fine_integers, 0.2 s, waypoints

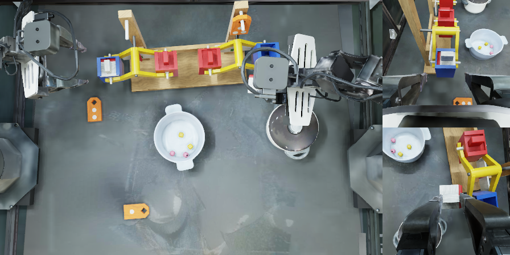R 160 -137 199, 15 53 -83, 99 -5 15, 23. L 200 222 184, 5 -68 -73, -99 -10 2, 59. Camera -2 -9 857, 12 1 -99, 1 -100 -1
15993,-13652,19905,-19585,-19499,-7291,2322,19968,22155,18416,18827,-16888,7239,5870

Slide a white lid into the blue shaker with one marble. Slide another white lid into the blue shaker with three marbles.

16531,-15241,18995,-19578,-19450,-6053,0,20147,21634,19395,18653,-16883,7556,5892
